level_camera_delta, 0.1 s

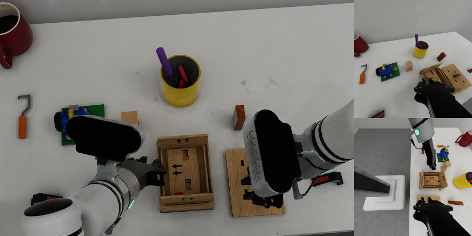R 118 684 169, -34 94 -4, -8 1 100, 18. L -48 714 218, 23 84 49, 96 -12 -26, 17. Camera 795, 0 92 39, 100 0 0

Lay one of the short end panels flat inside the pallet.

R500500500500500500501 L494490512502524528501
